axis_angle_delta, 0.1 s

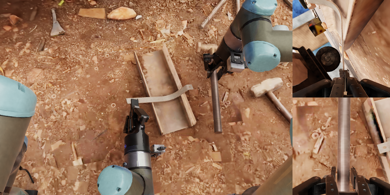R 457 -229 53, -11 18 -98, 3 98 18, 31. L 333 40 78, 99 11 -13, -16 49 -86, 4. Camera 14 -23 867, 40 3 -92, 3 -100 -2

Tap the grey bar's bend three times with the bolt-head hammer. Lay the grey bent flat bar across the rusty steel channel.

right position: 0.1 0.0 -0.6; rotation: -0.67 -0.48 -0.56 4.6; gripper: 0.0
left position: 0.0 0.0 0.0; gripper: 0.0
